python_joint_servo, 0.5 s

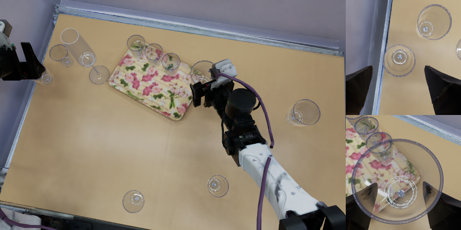R joints 22 114 68 31 -11 -2, 513 -60 121, 80 54 -27, 55 -83 -2, 70. L joints 24 111 88 -24 10 11, 470 490 119, 67 12 -73, 17 -99 0, 82. Camera 234 -11 757, 24 4 -97, 16 -99 0
right.servo_j([0.387, 1.997, 1.194, 0.540, -0.194, -0.043])
right.gripper.move(0.070)
left.servo_j([0.413, 1.931, 1.535, -0.418, 0.181, 0.191])
left.gripper.move(0.082)

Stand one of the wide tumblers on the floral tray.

right.servo_j([0.397, 2.064, 1.249, 0.576, -0.202, -0.053])
right.gripper.move(0.051)
left.gripper.move(0.083)
